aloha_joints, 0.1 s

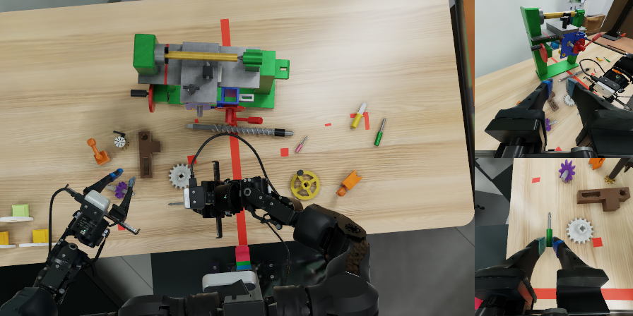R joints 26 11 -69 62 16 34 -17, 201 101 41, -3 70 -72, 100 -3 -7, 10. L joints 19 -86 37 99 -56 -10 -40, 262 216 223, 77 -58 -27, -60 -80 0, 24. Camera 175 0 1470, 8 -1 -100, -9 -100 0
[0.329, -1.501, 0.648, 1.732, -0.986, -0.176, -0.696, 0.25, 0.452, 0.186, -1.206, 1.077, 0.285, 0.588, -0.305, 0.11]

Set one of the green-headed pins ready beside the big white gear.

[0.329, -1.501, 0.648, 1.732, -0.986, -0.176, -0.696, 0.25, 0.457, 0.158, -1.219, 1.014, 0.268, 0.589, -0.269, 0.00]
